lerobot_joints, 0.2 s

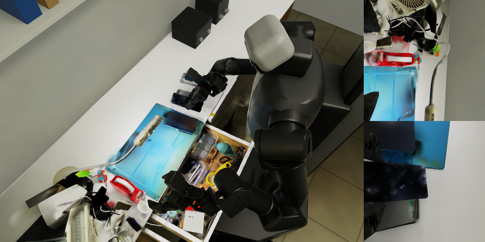R joints 7 -25 15 -124 -72 54 -64, 377 -189 53, 53 -7 -84, -11 -99 1, 66. L joints 20 10 30 -155 -15 75 -55, 371 349 240, 79 -19 -59, -24 -97 -2, 92. Camera 189 646 1261, 13 -50 -85, -97 -25 0
{"right_j1.pos": 7.4, "right_j2.pos": -25.3, "right_j3.pos": 15.0, "right_j4.pos": -124.4, "right_j5.pos": -72.1, "right_j6.pos": 54.3, "right_j7.pos": -63.5, "right_grip.pos": 71, "left_j1.pos": 20.0, "left_j2.pos": 10.0, "left_j3.pos": 29.7, "left_j4.pos": -154.6, "left_j5.pos": -14.6, "left_j6.pos": 74.7, "left_j7.pos": -55.3, "left_grip.pos": 100}

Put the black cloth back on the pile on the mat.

{"right_j1.pos": 4.3, "right_j2.pos": -15.7, "right_j3.pos": 22.5, "right_j4.pos": -121.7, "right_j5.pos": -67.3, "right_j6.pos": 53.2, "right_j7.pos": -70.5, "right_grip.pos": 55, "left_j1.pos": 20.0, "left_j2.pos": 10.0, "left_j3.pos": 29.7, "left_j4.pos": -154.6, "left_j5.pos": -14.6, "left_j6.pos": 74.7, "left_j7.pos": -55.3, "left_grip.pos": 100}
